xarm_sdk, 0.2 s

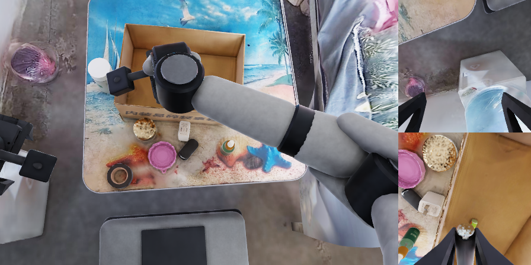R 461 -18 147, 2 4 -100, 99 16 3, 19. L 327 266 176, 0 0 -100, -94 35 0, 80. Camera 222 -35 737, 24 -7 -97, -7 -100 5
right.set_servo_cartesian([461.3, -18.3, 147.0, 178.4, -2.1, 99.5])
right.set_gripper_position(182)
left.set_servo_cartesian([326.8, 265.7, 176.0, 179.9, -0.3, -110.2])
left.set_gripper_position(755)

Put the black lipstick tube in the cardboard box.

right.set_servo_cartesian([503.7, -65.2, 122.0, 178.9, 2.8, 105.4])
right.set_gripper_position(59)
left.set_servo_cartesian([326.7, 265.7, 175.9, 179.9, -0.3, -110.2])
left.set_gripper_position(754)
